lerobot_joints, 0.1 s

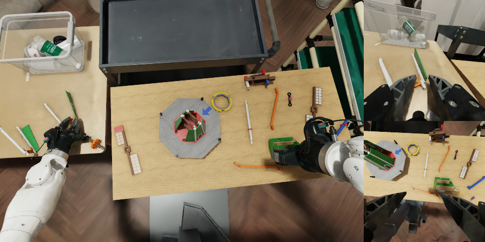R joints 79 -56 -96 -121 150 39 -7, 350 -282 265, 20 9 -98, 12 -99 -6, 75. L joints 66 -29 -30 -60 -84 -16 -10, 535 461 27, 92 -8 -39, -2 -99 15, 25. Camera 308 22 861, 24 -1 -97, -4 -100 0
{"right_j1.pos": 79.5, "right_j2.pos": -55.6, "right_j3.pos": -95.8, "right_j4.pos": -121.4, "right_j5.pos": 149.6, "right_j6.pos": 38.9, "right_j7.pos": -6.8, "right_grip.pos": 100, "left_j1.pos": 66.3, "left_j2.pos": -29.3, "left_j3.pos": -30.5, "left_j4.pos": -59.8, "left_j5.pos": -84.1, "left_j6.pos": -15.9, "left_j7.pos": -10.2, "left_grip.pos": 34}

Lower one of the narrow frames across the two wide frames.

{"right_j1.pos": 79.5, "right_j2.pos": -55.6, "right_j3.pos": -95.8, "right_j4.pos": -121.4, "right_j5.pos": 149.6, "right_j6.pos": 38.9, "right_j7.pos": -6.8, "right_grip.pos": 100, "left_j1.pos": 64.4, "left_j2.pos": -32.2, "left_j3.pos": -30.3, "left_j4.pos": -56.3, "left_j5.pos": -83.4, "left_j6.pos": -15.2, "left_j7.pos": -11.4, "left_grip.pos": 33}
